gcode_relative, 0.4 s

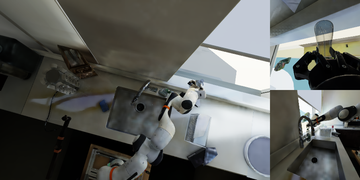R 861 -453 202, 70 -35 -63, 44 90 -1, 45. Camera 449 -28 1356, 19 5 -98, 27 -96 0

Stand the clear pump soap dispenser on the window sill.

G91 G1 X0.1 Y-0.3 Z0.3 A0.1 B-0.1 C0.1 S70.0
